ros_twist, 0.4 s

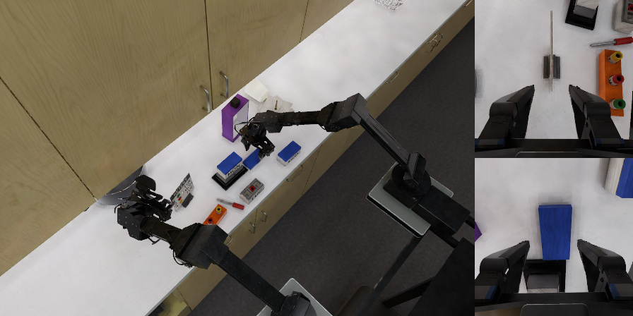R 499 -108 42, -1 0 -100, -100 -2 1, 63. L 549 287 129, 10 -70 -71, -97 -23 9, 45. Camera 29 487 1264, 35 -37 -86, -71 -70 1

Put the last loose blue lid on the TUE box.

right_twist: {linear: {x: 0.001, y: 0.000, z: -0.001}, angular: {x: 0.00, y: 0.00, z: 0.00}}
right_gripper: {position: 0.065}
left_twist: {linear: {x: 0.000, y: 0.000, z: 0.000}, angular: {x: 0.00, y: 0.00, z: 0.00}}
left_gripper: {position: 0.046}
